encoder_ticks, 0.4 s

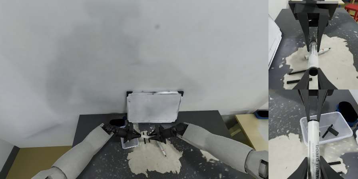R joints -35 -38 79 68 -29 14 41, 489 -52 150, 0 84 -54, 100 0 0, 18. L joints 18 28 -48 -65 16 -17 55, 489 23 170, 0 -93 -37, -100 -1 0, 13. Torso joints -30. Base. Camera 161 62 1001, 65 0 -76, 1 -100 2
1644,1617,2949,2825,1717,2202,2510,18,2251,2371,1506,1304,2234,1860,2678,13,-30,0,0,2048

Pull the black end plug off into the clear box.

1647,1616,2948,2812,1712,2222,2520,0,2245,2399,1514,1280,2246,1870,2690,0,-30,0,0,2048
